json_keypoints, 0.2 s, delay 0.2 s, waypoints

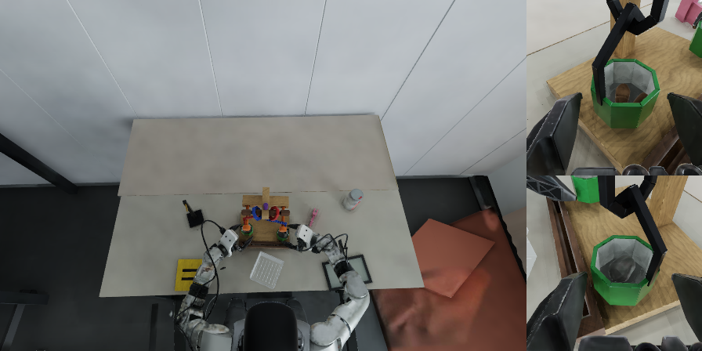R 348 -68 45, 34 84 -42, 93 -37 1, 62. L 353 91 48, 69 -65 -32, -68 -73 0, 61. Camera 78 22 1104, 44 1 -90, 3 -100 1
{"right": {"points": [307.2, -169.6, 94.7, 309.6, -53.3, 44.5, 385.5, -83.2, 45.0]}, "left": {"points": [269.3, 168.1, 85.5, 324.9, 60.8, 47.7, 380.2, 120.2, 47.4]}}

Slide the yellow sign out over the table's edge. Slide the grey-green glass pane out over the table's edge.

{"right": {"points": [292.2, -209.8, 112.6, 294.5, -92.8, 63.8, 370.3, -122.7, 63.9]}, "left": {"points": [240.2, 207.7, 99.5, 295.5, 99.5, 63.2, 351.6, 159.8, 62.3]}}
